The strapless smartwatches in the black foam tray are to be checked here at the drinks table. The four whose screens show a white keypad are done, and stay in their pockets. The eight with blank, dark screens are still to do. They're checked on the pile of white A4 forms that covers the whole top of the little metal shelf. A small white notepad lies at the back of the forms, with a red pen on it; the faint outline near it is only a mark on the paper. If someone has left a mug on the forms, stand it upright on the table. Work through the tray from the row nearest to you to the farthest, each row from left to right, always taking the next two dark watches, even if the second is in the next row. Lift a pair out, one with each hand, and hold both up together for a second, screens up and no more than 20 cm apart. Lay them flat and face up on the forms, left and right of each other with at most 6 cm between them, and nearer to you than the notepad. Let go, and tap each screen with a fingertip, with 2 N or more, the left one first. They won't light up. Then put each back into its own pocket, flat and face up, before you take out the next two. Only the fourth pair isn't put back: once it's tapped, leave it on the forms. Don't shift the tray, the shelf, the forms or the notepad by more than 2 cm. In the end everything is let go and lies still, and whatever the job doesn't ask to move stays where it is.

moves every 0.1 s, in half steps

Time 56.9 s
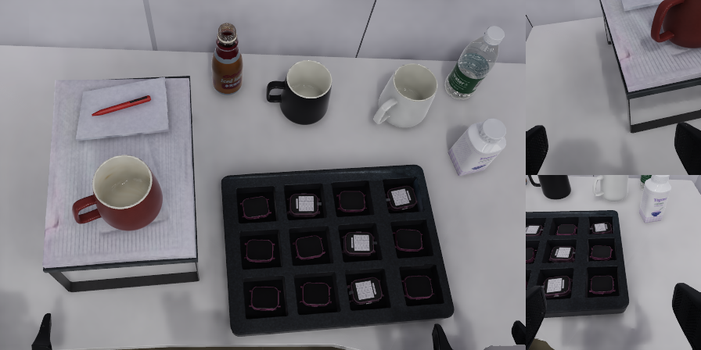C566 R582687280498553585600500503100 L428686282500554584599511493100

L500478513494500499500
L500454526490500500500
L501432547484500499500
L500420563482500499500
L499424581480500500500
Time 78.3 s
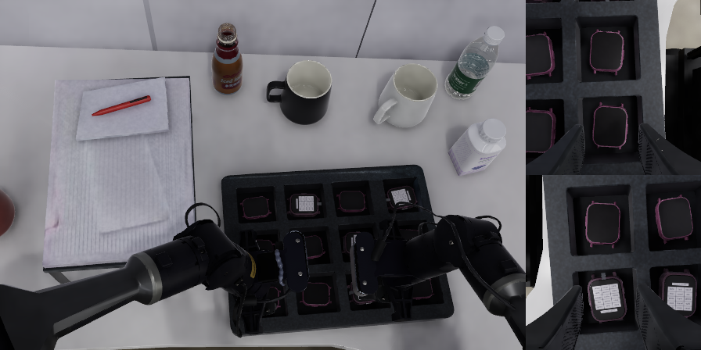C566 R550714302465594500498499600041 L515715297537593502505500400042

R495498494 L502512503
R497498492 L501510502
R497498492 L501506502
R496498495
hold
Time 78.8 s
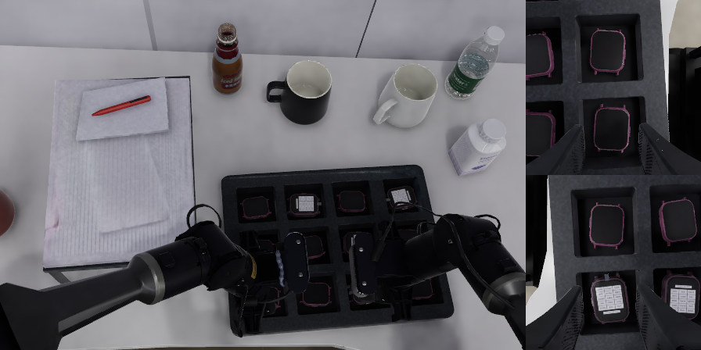C566 R550714301465594498497500600041 L515716297537593502505500400042

hold
hold
hold
L500516500502500499500
L500530500
L502528499
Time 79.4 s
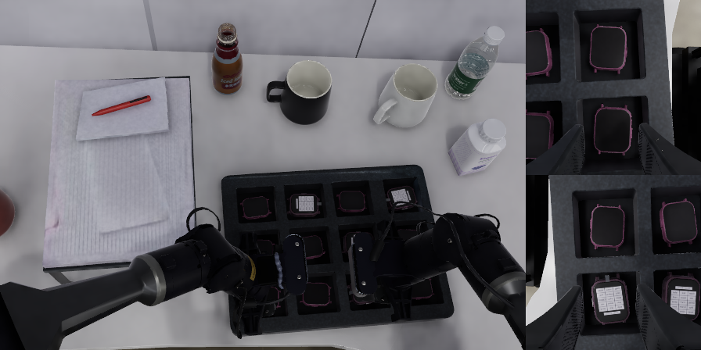C566 R549713301465594498496501600041 L515719297537593503504501400042

L502526499
L502524499
L502522499
L502520499
L501518502
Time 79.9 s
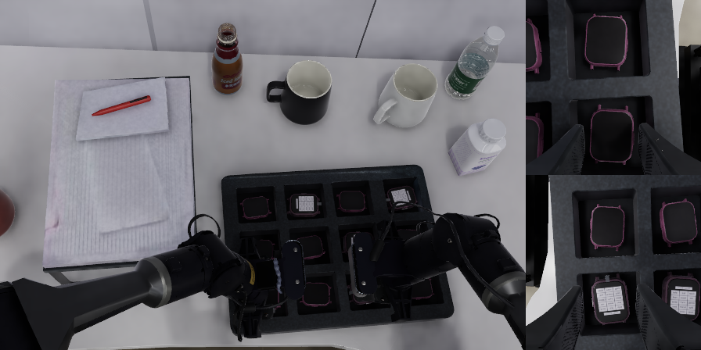C566 R549713301465594498496501600041 L515724297537593503504501400042

L501516502
L500514500
L500514500
L500512500
L500512500
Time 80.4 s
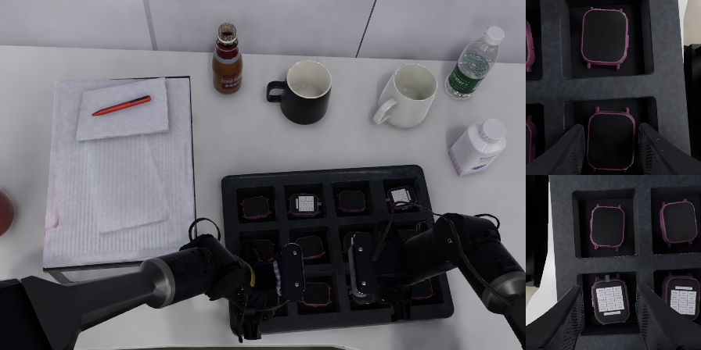C566 R549713301465594498496501600041 L515727297537593503504501400042

L498506501
L498504501
hold
hold
R497498500 L498500501499498498486
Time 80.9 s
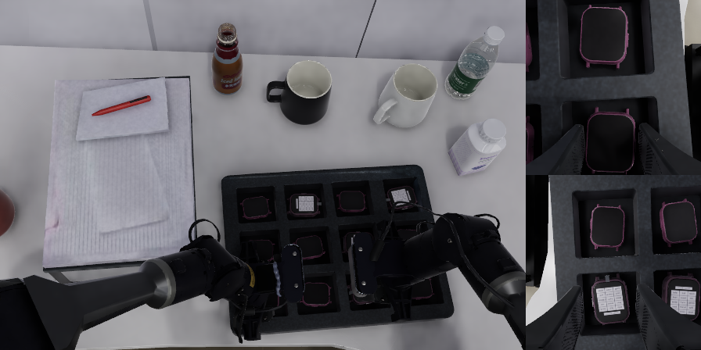C566 R549713301465594498496501600041 L515727297537593503504501400040

R494496499 L498500501499498498486
R492494499 L498500501500498500490
R490494497 L498500501500498500490
R489492499 L498494501500498500490
R488492497501502502500 L498490501
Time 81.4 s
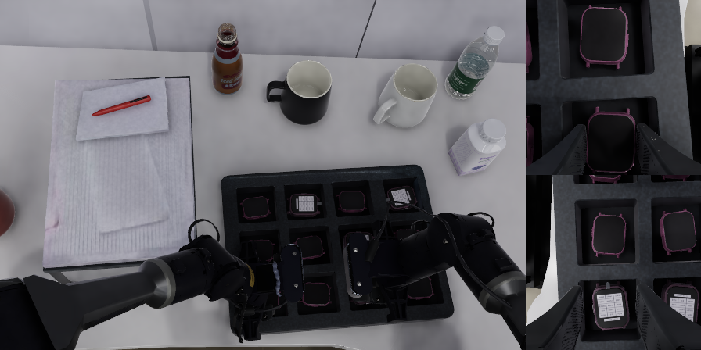C566 R547713301465593498495501600041 L515727297538593502504501400038

R486490498 L500482500
R486490498 L500474500
R482488499 L500460500
R482488499 L501448502
R481488502 L501436502
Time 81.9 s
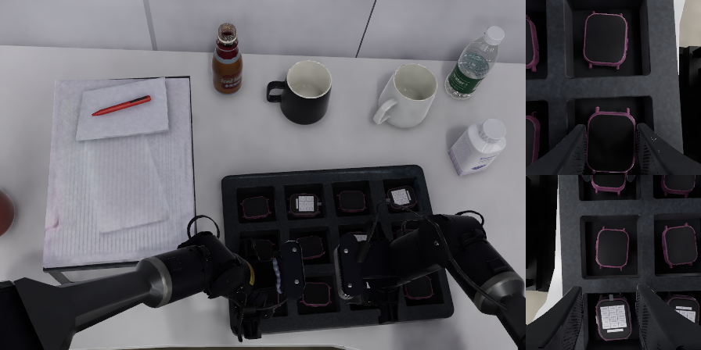C566 R543711300464593497494501600041 L515723296537593502505500400038

R481488502 L501430502
R481490502 L491424502502496496490
R481494502 L482418503502490496490
R481496505 L469414506502480493490
R480498507 L460412510502472493490
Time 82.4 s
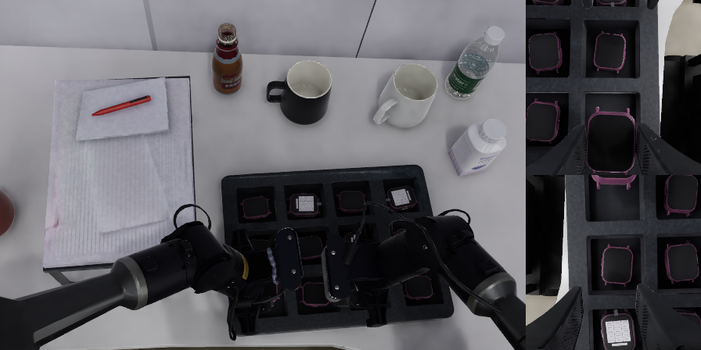C566 R538710298463593496494502600041 L512709296540592505512500401038

R480502507 L451414515502466493490
R479506509 L442420519502462493490
R487506510504504499500 L454442515502472496490
R489508511504504499500 L449448516502472496490
R486510511506504498500 L439448516503468498490
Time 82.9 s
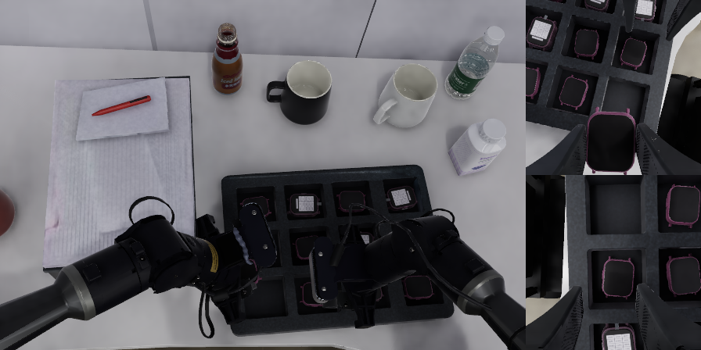C566 R535710298464593495494503600041 L504696299543589515533500406038

R487510510506504498500 L447456516502470499490
R490514510504504499500 L439456519503468498490
R493518510 L431456522503464498490
R496518508 L441462518503470498490
R499522506 L441466518503472498490
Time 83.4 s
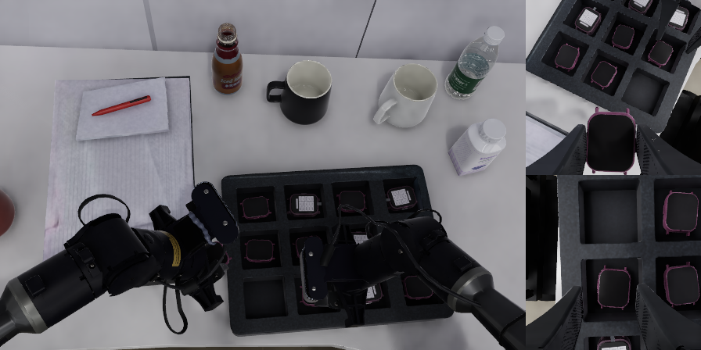C566 R532712299464593497495501600041 L493688303541588525553500415038

R502526503 L443470518503474498490
R501528502 L443472518504474499490
R501522502 L455476514503480500490
R501518502 L460480510503482500490
R502514503 L465484510503484500490
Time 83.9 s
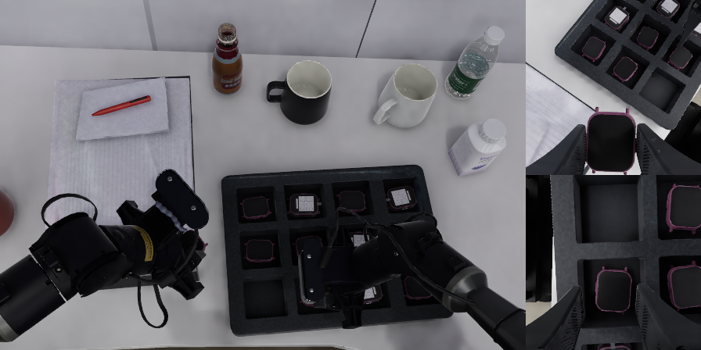C566 R532716299464593497496501600041 L485684305538587532565499424038

R502512503 L467484510503486500490
R504512502 L470486510504488502490
R503512500 L472486509504490502490
R503512500 L473486508503490500490
R504512502 L473486508503490500490
